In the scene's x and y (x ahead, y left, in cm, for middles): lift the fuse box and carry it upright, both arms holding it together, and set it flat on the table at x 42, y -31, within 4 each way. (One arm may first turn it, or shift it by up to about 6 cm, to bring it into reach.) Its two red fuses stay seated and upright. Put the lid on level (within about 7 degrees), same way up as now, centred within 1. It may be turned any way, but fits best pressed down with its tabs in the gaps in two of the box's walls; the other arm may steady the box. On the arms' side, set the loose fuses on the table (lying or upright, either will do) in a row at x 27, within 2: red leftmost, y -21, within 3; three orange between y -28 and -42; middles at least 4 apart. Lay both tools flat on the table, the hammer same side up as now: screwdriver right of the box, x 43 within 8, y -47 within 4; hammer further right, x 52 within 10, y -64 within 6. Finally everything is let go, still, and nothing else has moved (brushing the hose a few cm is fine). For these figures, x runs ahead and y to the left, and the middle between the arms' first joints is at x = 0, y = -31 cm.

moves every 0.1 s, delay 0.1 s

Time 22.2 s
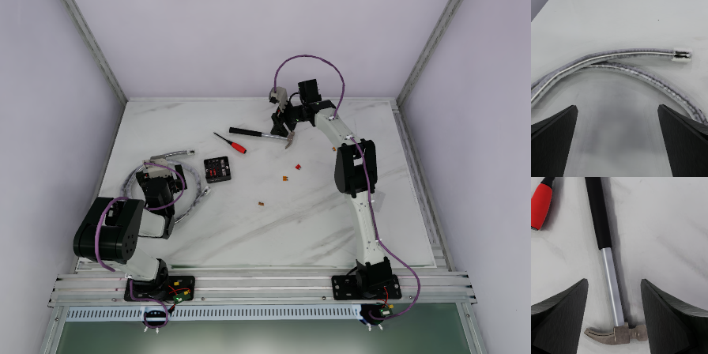C559 R512720435422555530537501593055 L418720386476521595597504524085

R498488501501497505500
R498488501502497505500
R499488502502497505500
R499489502502497504500
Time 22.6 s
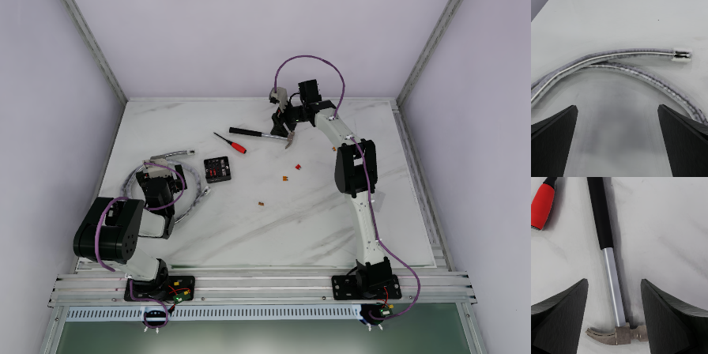C559 R512720434422555529536502593055 L418720386476521595597504524085

R499489502502498504500
R499489502502498504500
R498489502502498504500
R498489502502498504500
R498489502502498504500
R498489502502498504500
R498489502502498504500
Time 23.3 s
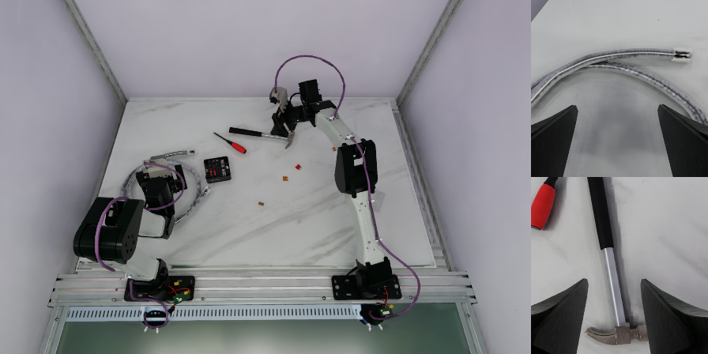C559 R512720434421555529536502593055 L418720386476521595597504524085

R499490502502498504500
R499491502502499503500
R499492502
R499493502
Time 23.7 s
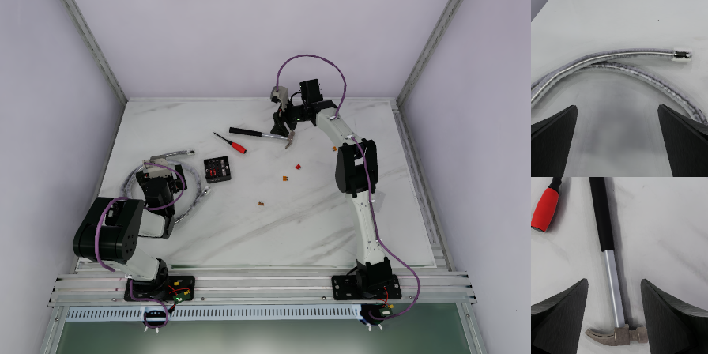C559 R512718435420552528534502594055 L418720386476521595597504524085

R499494501
R499495501
R500492500502499501500
R501489500503499501500
R501488500503499501500
R503487499504499501500
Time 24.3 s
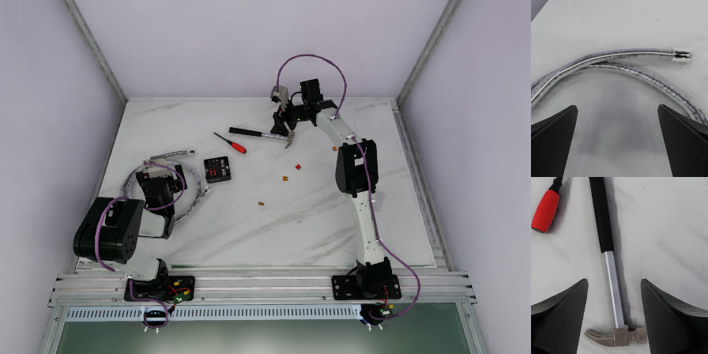C559 R512718435419552528534502594055 L418720386476521595597504524085

R504486498504499501500
R504487497505499501500
R504482498506499501500
R504479499507499502500
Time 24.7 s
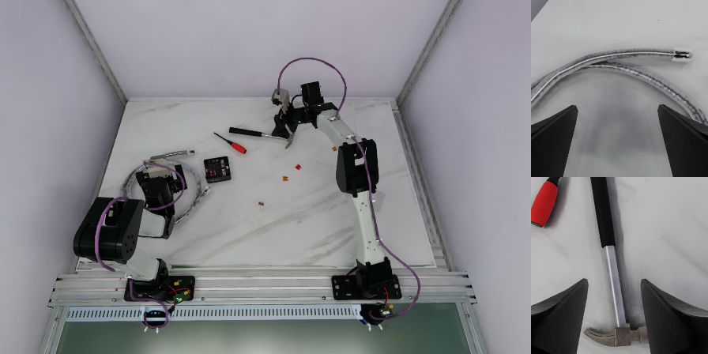C559 R513722434419552527534504594055 L418720386476521595597504524085

R503477500508499502500
R502476501507499502500
R502479501507499501500
R501481501506499501500
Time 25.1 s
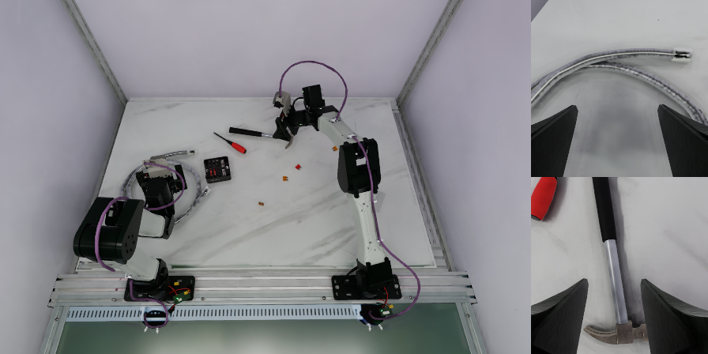C559 R514723433419552527534503594055 L418720386476521595597504524085

R501484500506498501500
R501486500505499501500
R501487500505499501500
R501489500504499501500
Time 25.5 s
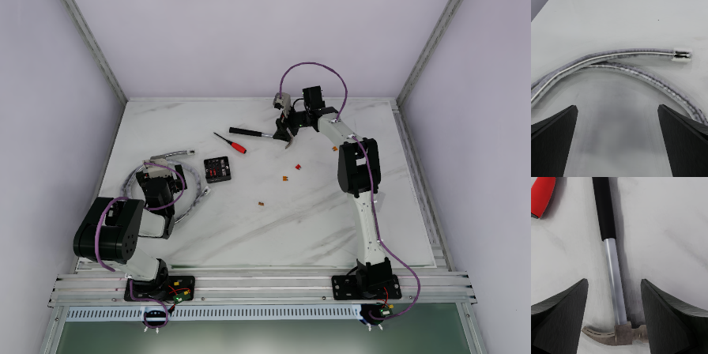C559 R514724433419551527533502594055 L418720386476521595597504524085

R501489500504499501500
R501487501504499501500
R501490500503499501500
R501493500
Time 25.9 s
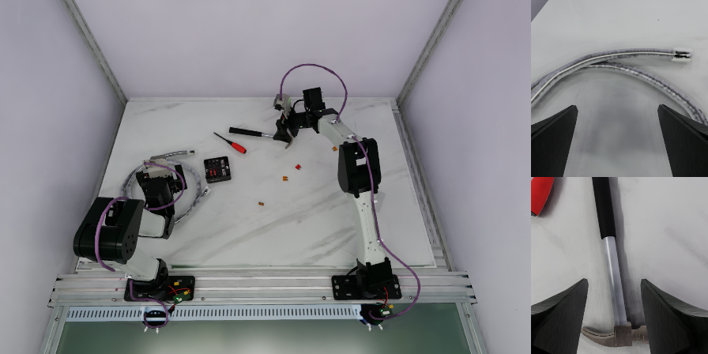C559 R514725433418551527533501595055 L418720386476521595597504524085

R500496499
R500499499501500500500
R500502499
R500502499
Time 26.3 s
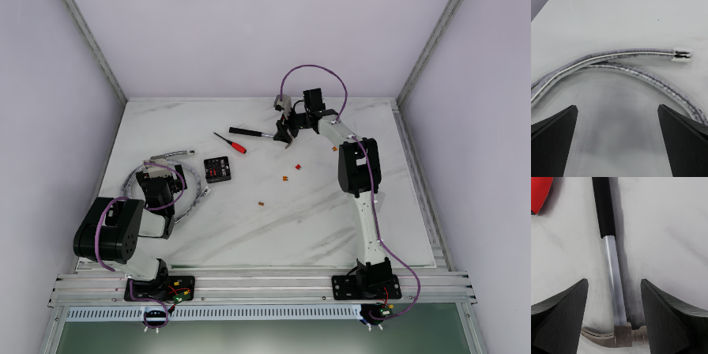C559 R514726433418550528532501595055 L418720386476521595597504524085

R501505499
R501508498500500499500
R501508498
R501509499499500499500
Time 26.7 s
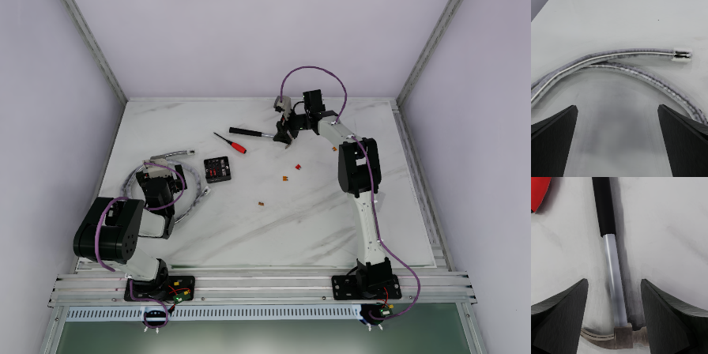C559 R514727433418550528532501595055 L418720386476521595597504524085

R501512498
R501515498
R501515498
R501518498
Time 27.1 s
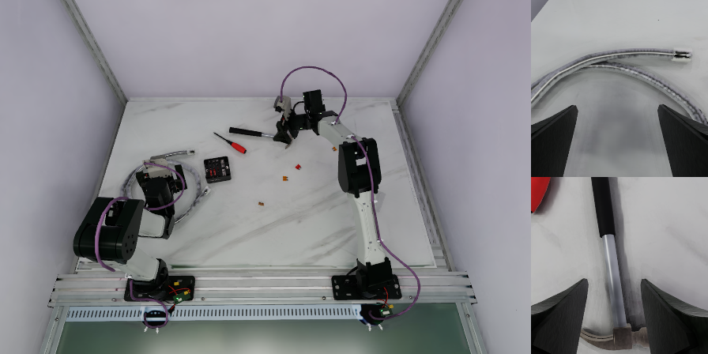C559 R514727433418550528532500595055 L418720386476521595597504524085

R501520497
R501520497
R501521497
R501521498
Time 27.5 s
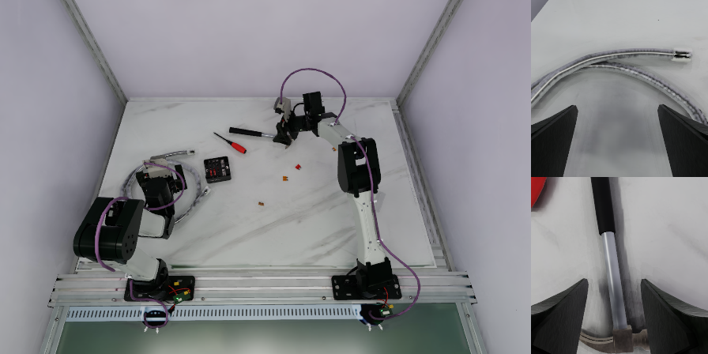C559 R514729433418550528532500595055 L418720386476521595597504524085

R501519498
R501520497
R501521497
R501520497
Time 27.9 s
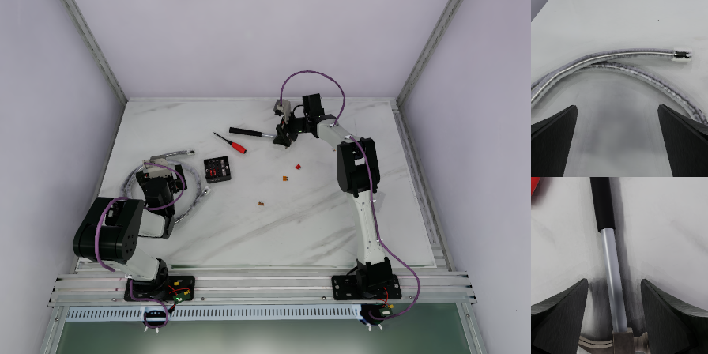C559 R514732433418550528532500595055 L418720386476521595597504524085

R501517497
R501516497
R501516496497500498500
R502516496497500498500
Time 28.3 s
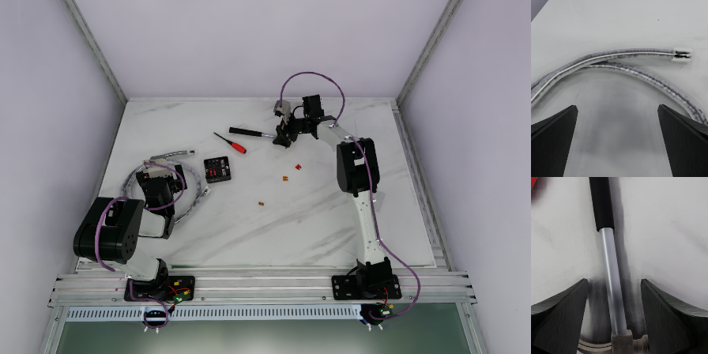C559 R514732434418549528532500595055 L418720386476521595597504524085

R502516496497500498500
R502516496497500498500
R502516496497500498500
R502516496497500498500
R502515496497500498500
R500500500500500500500
hold
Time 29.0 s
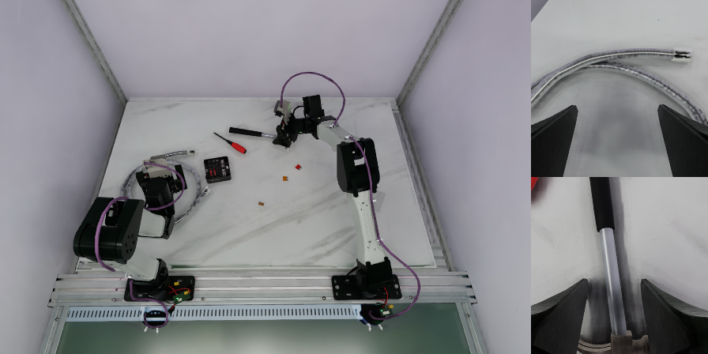C559 R514732434417549528532500595055 L418720386476521595597504524085

hold
hold
R500501500500500500460
R500501500500500500460
R500501500500500500460
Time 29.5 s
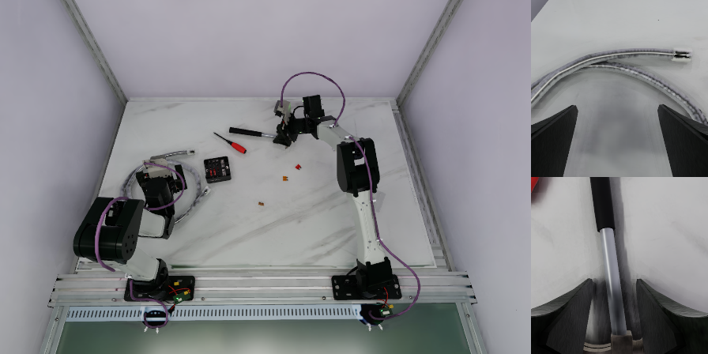C559 R514732434417548528531500595032 L418720386475521595597504524085

R501500500500501499482
R501501500500501499485
R501501500499501499487
R501501500499501499487
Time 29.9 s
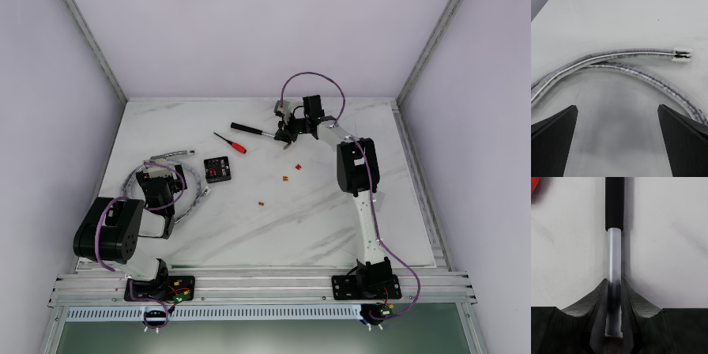C559 R514732434417548527531499595014 L418720386476521595597504524085

R501501500499501499487
R500493503501501500490
R499484505503501500490
R499467505504501500490
R499451505505501501490
R506437502504504500490
R512424499504508501490
R511425500505507501490
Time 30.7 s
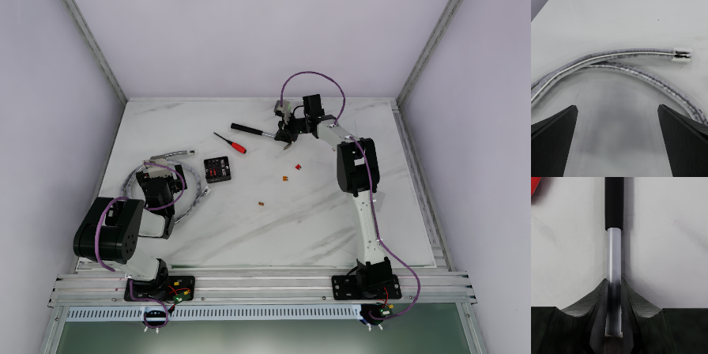C559 R515732433418550527532502595014 L418720386476521595597504524085

R508427503507506502490
R517429505509507504490
R528433502510509504490
R540433499510512505490
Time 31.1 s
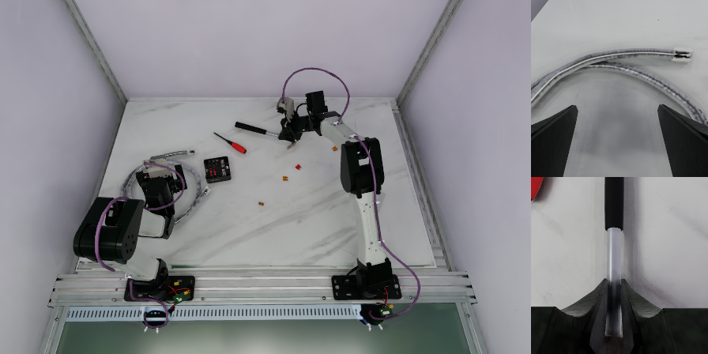C559 R519729430421555528537505593014 L418720386476521595597504524085

R531429507513510505490
R517429515516507505490
R515432515518506505490
R521437508516507505490
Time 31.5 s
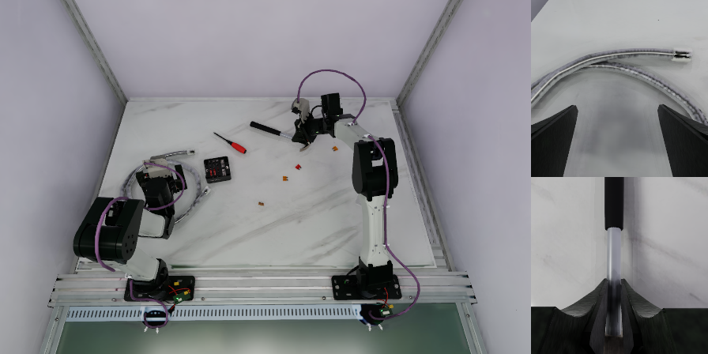C559 R531727428426557535547508588014 L418720386476521595597504524085

R532438502515510505490
R527435508516509505490
R518432517518507505490
R519433518519507505490
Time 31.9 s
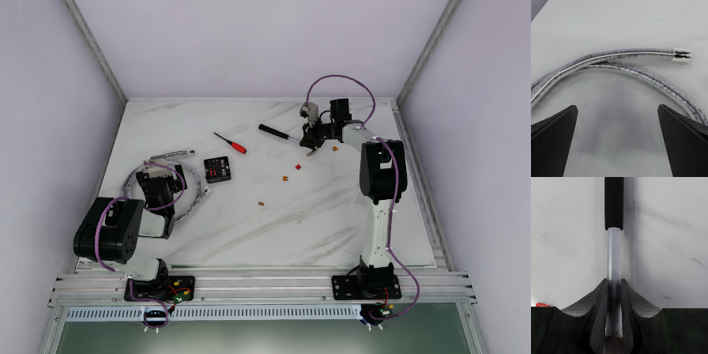C559 R540728423429558539553509584014 L418720386476521595597504524085

R525438512518508504490
R534440505516510504490
R529439508516508504490
R534438512518510503490
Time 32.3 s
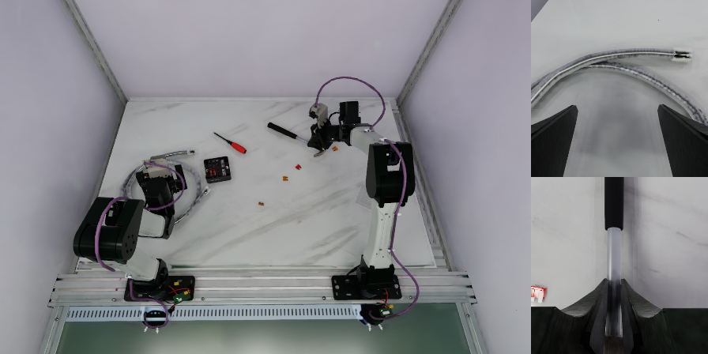C559 R547727421432558544559509580014 L418720386476521595597504524085

R534439512518510503490
R539442507517511502490
R527442509516508503490
R532442511517509502490
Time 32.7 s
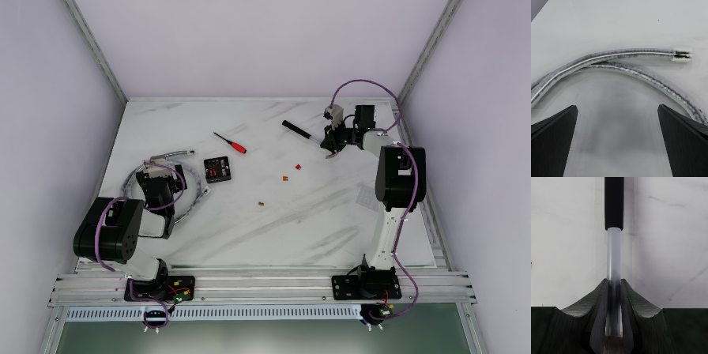C559 R559726419437558551567508574014 L418720386476521595597504524085

R534443511517509501490
R539445506517510501490
R530446508516508501490
R533446509517509500490
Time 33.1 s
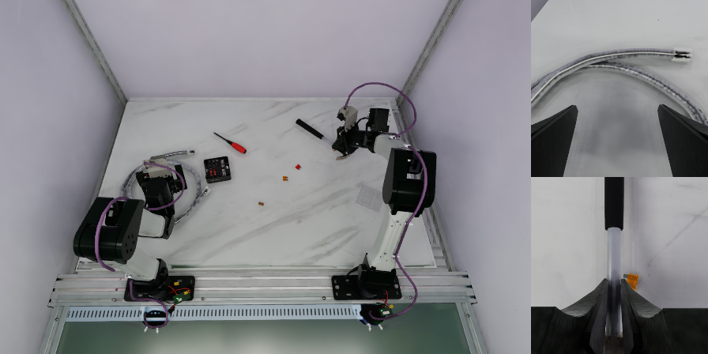C559 R570725417442558557574508567014 L418720386476521595597504524085

R534446509517509500490
R540447506516510499490
R530447508516508499490
R535450509516509499490
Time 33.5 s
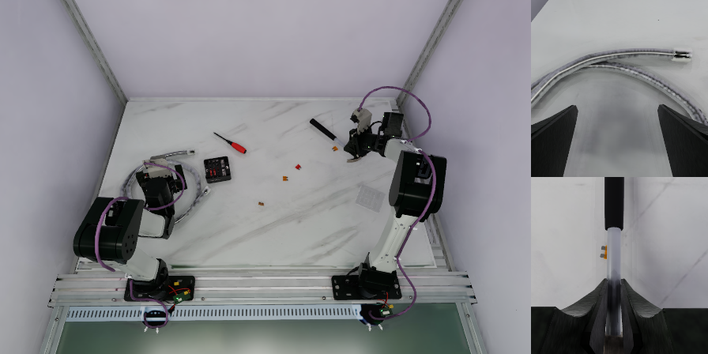C559 R581725415448558562580508560014 L418720386476521595597504524085

R535455508516509499490
R536458506515509499490
R531471508514510498490
R525478511514510498490
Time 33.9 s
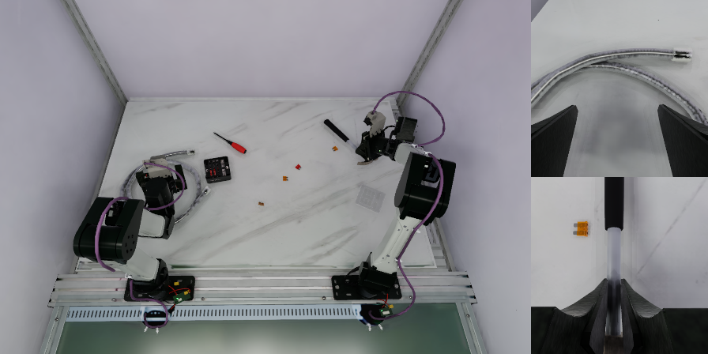C559 R591726412454559567585508552014 L418720386475521595597504524085

R516483514514508498490
R509477517514506498490
R507481517513505498490
R505486516511504498490
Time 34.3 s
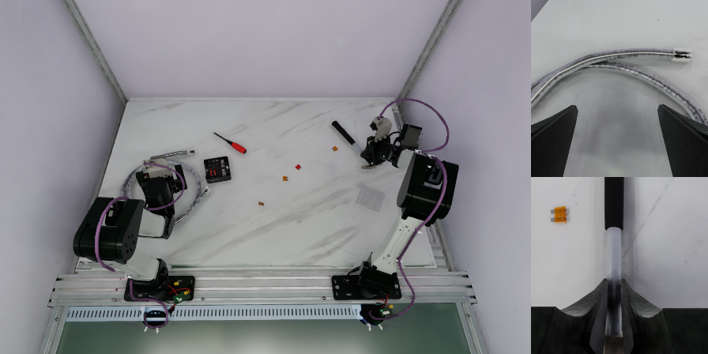C559 R596729411459557571589506546014 L418720386476521595597504524085

R505490515510504498490
R504492514509503499490
R504493513507504499490
R504493511506504499490
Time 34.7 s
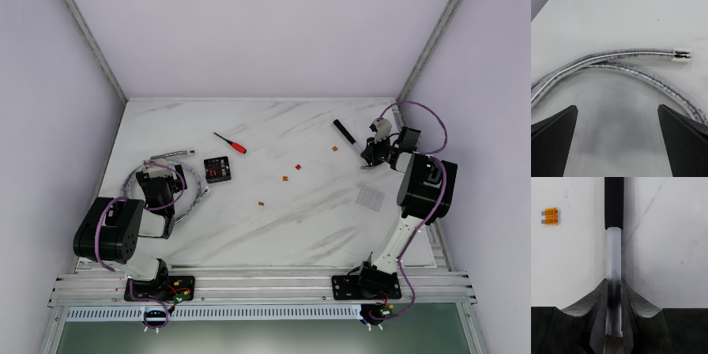C559 R596731413461555574589504545014 L418720386476521595597504524085

R503494510505503499490
R503495508505503499490
R503497508505503499490
R502497507505503500490
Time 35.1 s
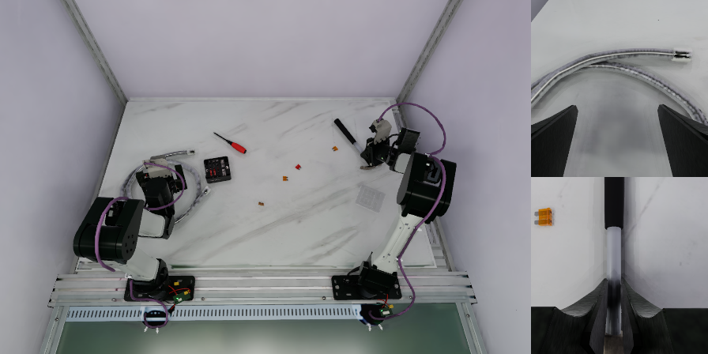C559 R597732414462554575590503544014 L418720386476521595597504524085

R502496506504503500490
R501496505503502501490
R501496504
R501496504
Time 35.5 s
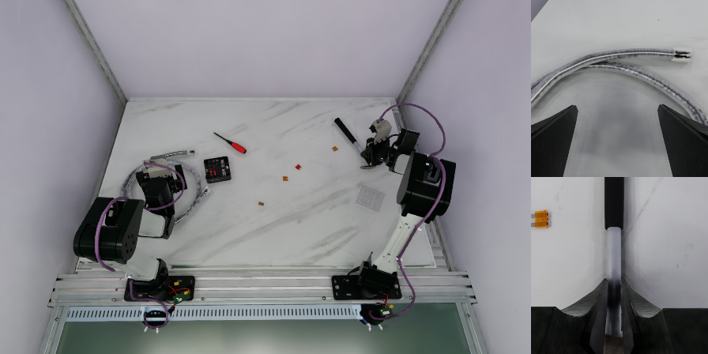C559 R597733414462553576590502544014 L418720386476521595597504524085

R500496504
R500496504
R500496504
R500496504
R500496504
R500496504
R500496503
R500496503
R500497502
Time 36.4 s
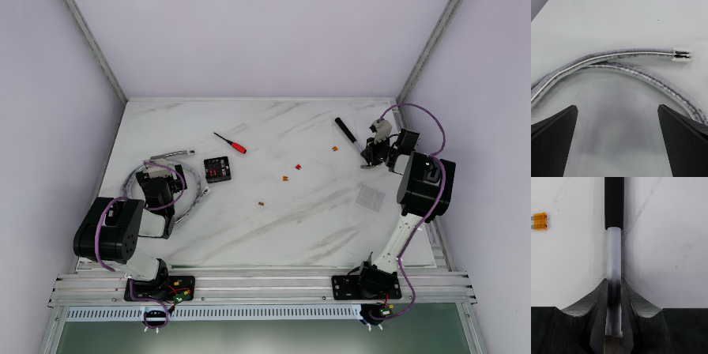C559 R597733415463552577590502543014 L418720386476521595597504524085

R500496502
R500497502
R500497501
R500497502
R500497501
R500497501
R500497501
R500497501
R500497501
R500497501
R500497501
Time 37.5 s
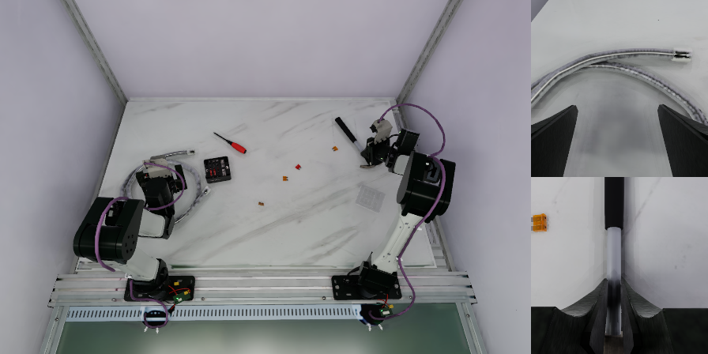C559 R597732415463552577591502542014 L418720386476521595597504524085

R500497501
R501491502502500499529
R501486503503500498529
R503465508508500497527
R504446513512500495500
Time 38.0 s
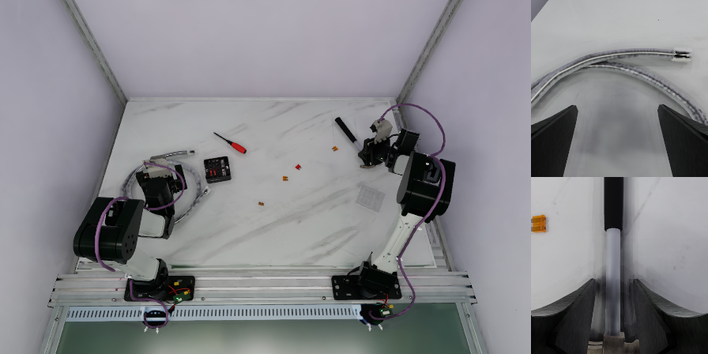C559 R598732415463551577591501542040 L418720386476521595597504524085

R503429513512500495500
R501416514511500495500
R500430511508500497500
R485448509498499495500
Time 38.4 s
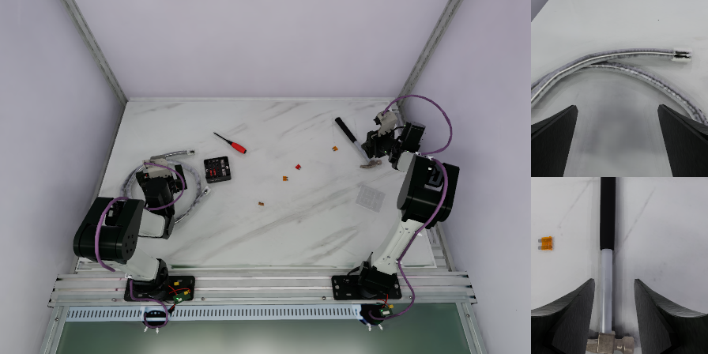C559 R599718418465545582590494542042 L418720386476521595597504524085

R470469504487498494500
R470482501484499495500
R466492500481498494500
R469507497477499492500
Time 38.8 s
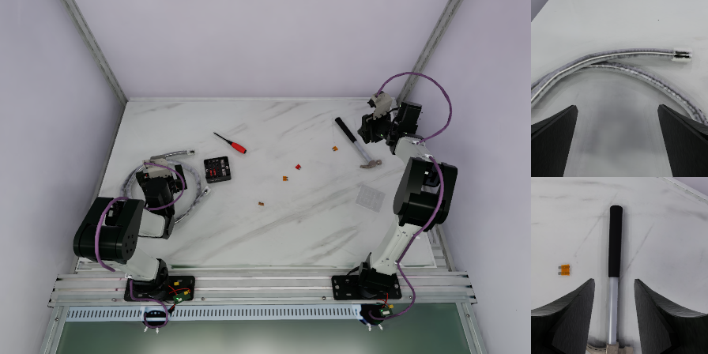C559 R590707423464549579589492545042 L418720386476521595597504524085

R477512495478500493500
R471518496476499491500
R468523492474498491500
R476517493478499491500
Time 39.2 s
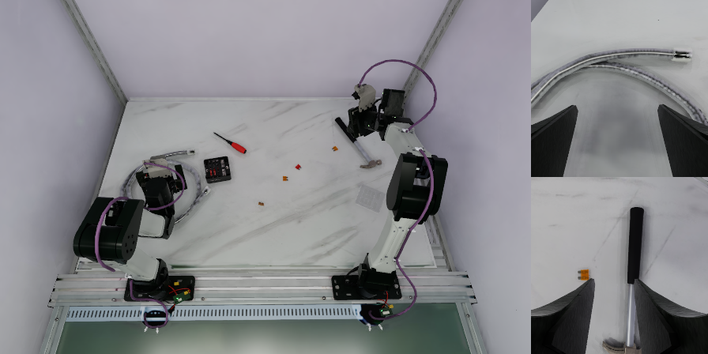C559 R581708426466563570588495548042 L418720386476521595597504524085

R477517492481499492500
R482518489483500493500
R489513491487500494500
R494515490489500496500
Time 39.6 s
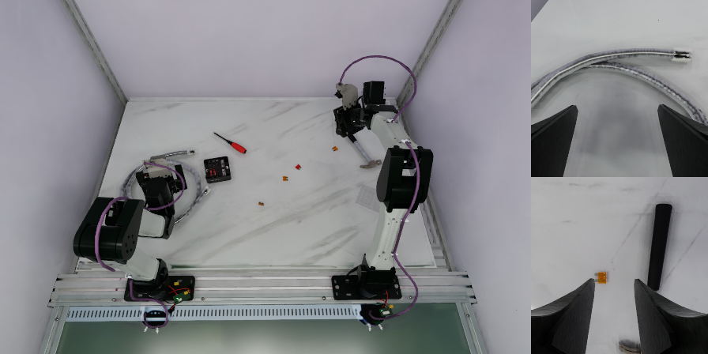C559 R573713427468575559586497550042 L418720386476521595597504524085

R498514488491501497500
R501513488493501498500
R501513490494501499500
R500514489494500499500
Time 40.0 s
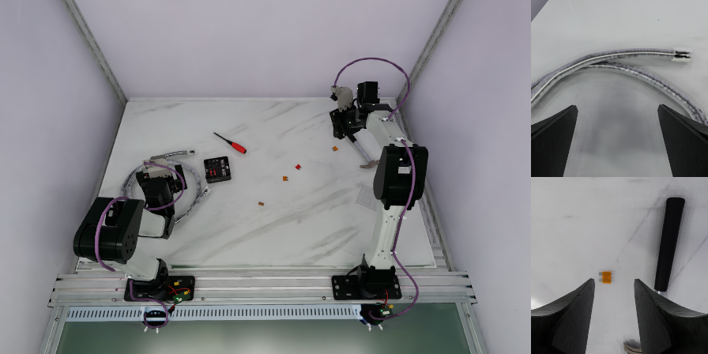C559 R572716426470578555586498551042 L418720386476521595597504524085

R500515488494500499500
R500515488494500499500
R500514488494500499500
R500512490495500499500
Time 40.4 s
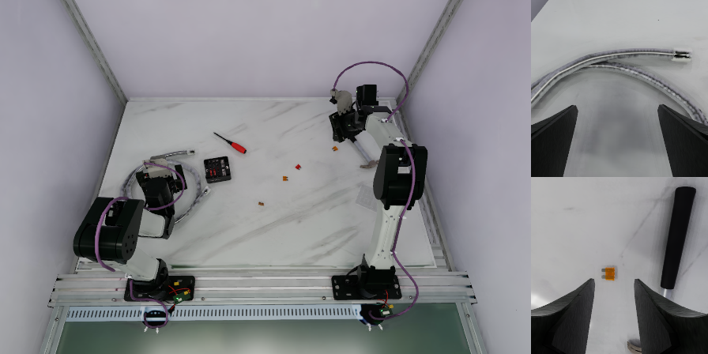C559 R572719424470580552586499551042 L418720386476521595597504524085

R500509492496500499500
R500507493496500499500
R500505494497500499500
R500504495497500499500
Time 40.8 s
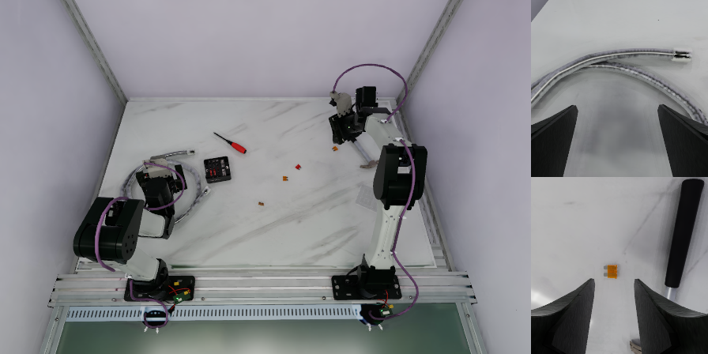C559 R572721423470581551586500551042 L418720386476521595597504524085

R500504495497500499500
R500504495497500499500
R500504495497500499500
R500504495497500499500
R500504495497500499500
R500504495
R499503495
R499501496
R499500498
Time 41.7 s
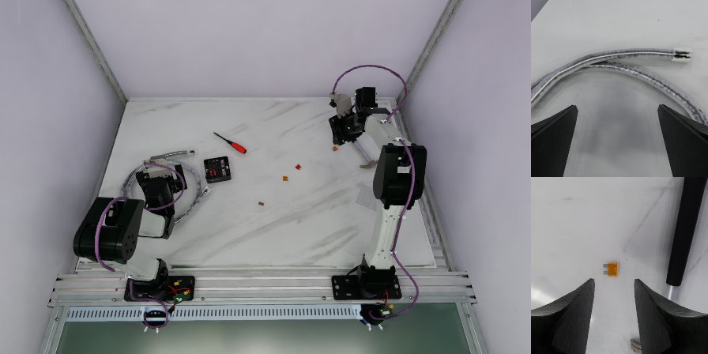C559 R572722422471582550586500550042 L418720386476521595597504524085

hold
hold
hold
R499498500
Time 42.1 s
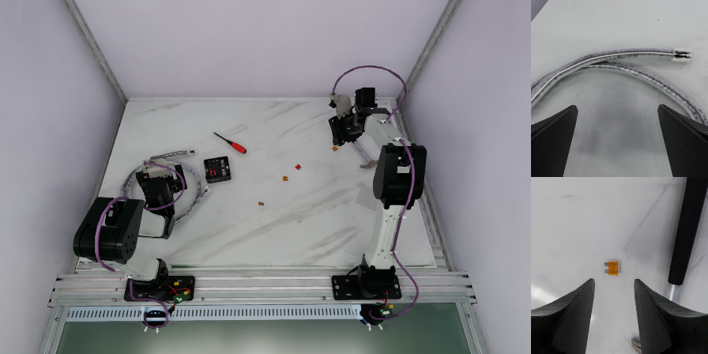C559 R572723421471582549586501550042 L418720386476521595597504524085

R499498500
R499498501
R499498501
R499497501
R499497501
R499497501
R499497501
R499497501
R499506501501498500500
R498514501501496500500
R498516501501495500500
R498520501501496500500
R498518502502496501500
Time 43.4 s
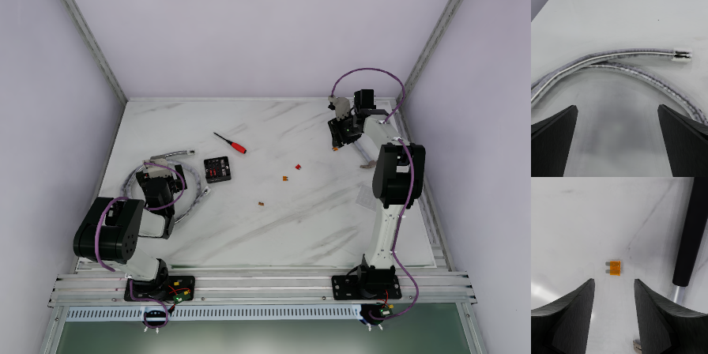C559 R572726420471583547586502551042 L418720386476521595597504524085

R498514504503497501500
R498511505504497501500
R498508506504497501500
R498508505504497501500
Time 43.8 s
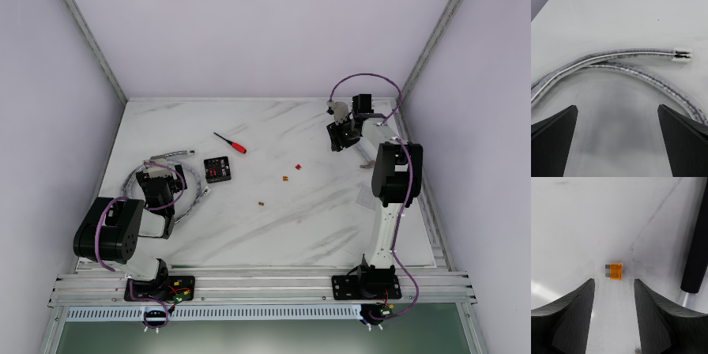C559 R572730420471584546586502551042 L418720386476521595597504524085

R498509505503497501500
R498510504503497501500
R498508504503497501500
R498505503503497501500
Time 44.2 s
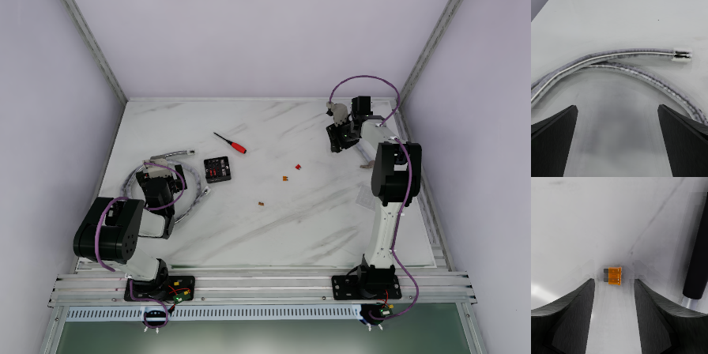C559 R572733420471584546586502551042 L418720386476521595597504524085

R498502503503497501500
R498500504503497501500
R498501503503497501500
R498501503503497501500
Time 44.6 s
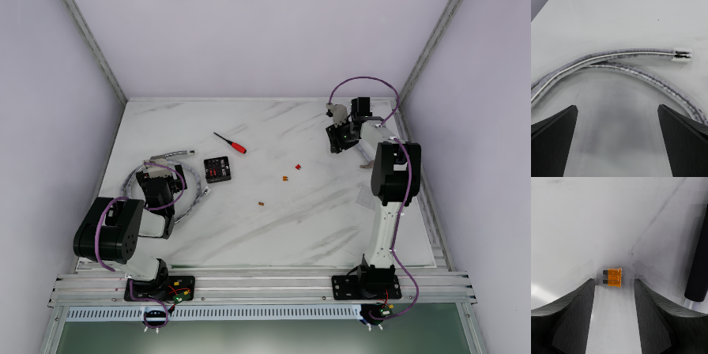C559 R572733420471584546586501552042 L418720386476521595597504524085

R498501503503497501500
R498501502503497501500
R498501502503497501500
R498500502502498501500
R498499502
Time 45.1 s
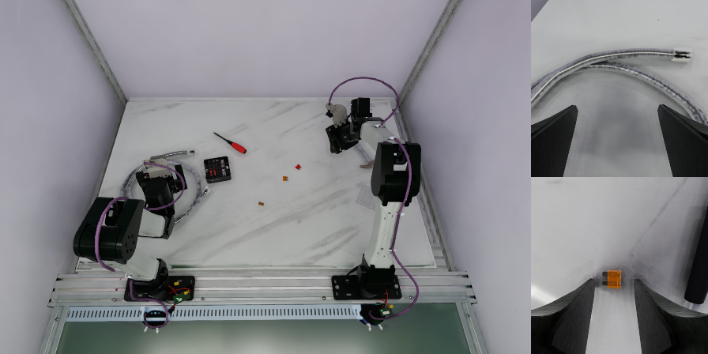C559 R572734421470583547585501552042 L418720386476521595597504524085

R498500501
R498500501
R498499501
R498499501
R498499501
R498500501
R498499501
R498499501
R498500501
R498500501
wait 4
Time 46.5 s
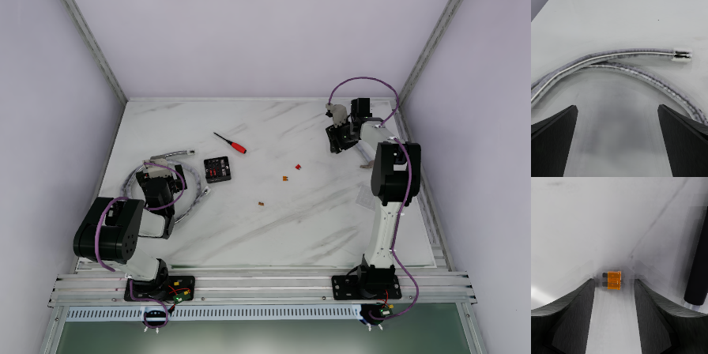C559 R572734421470583547585501553042 L418720386476521595597504524085

hold
hold
hold
hold
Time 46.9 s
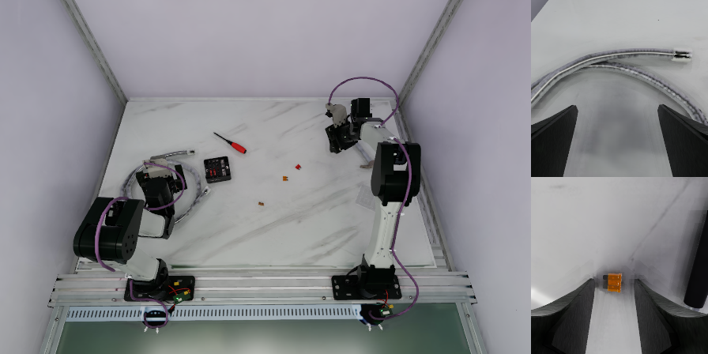C559 R571734421469582548585501553042 L418720386476521595597504524085

R500500499500500500460
R501500499500500500460
R501500498499500500471
R501500498499500500484
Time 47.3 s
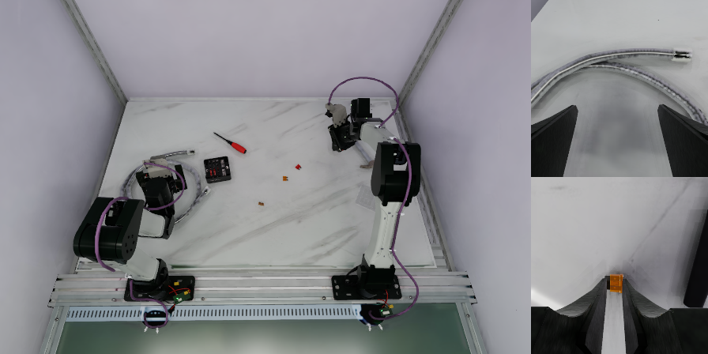C559 R571734422469582548584500554017 L418720386476521595597504524085

R501500498499500500484
R501500498499500500484
R501489503502500500490
R501479508505500500490
R501461509506500500490
R501443511508501500490
R498424507508503500490
R498428507509503500490
R495421499508505500490
